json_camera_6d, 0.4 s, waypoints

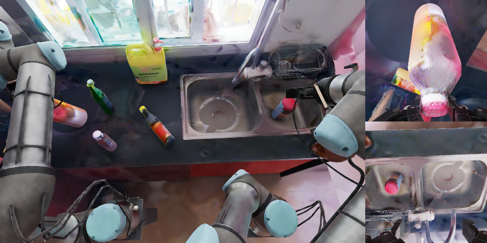R 386 -88 658, -1 -6 100, -100 1 -1, 87. L -629 -88 776, -38 51 77, 37 85 -38, 43. Camera 987, -2 -40 -92
{"right": {"position": [0.386, -0.088, 0.658], "rotation": [0.004, 0.998, 0.064, -1.000, 0.005, -0.014], "gripper": 0.087}, "left": {"position": [-0.629, -0.088, 0.776], "rotation": [0.848, -0.142, 0.511, 0.371, 0.847, -0.381], "gripper": 0.043}}

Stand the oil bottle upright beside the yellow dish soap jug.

{"right": {"position": [0.386, -0.088, 0.658], "rotation": [0.004, 0.998, 0.064, -1.000, 0.005, -0.014], "gripper": 0.087}, "left": {"position": [-0.499, -0.133, 0.705], "rotation": [0.856, 0.323, 0.403, -0.146, 0.900, -0.411], "gripper": 0.004}}
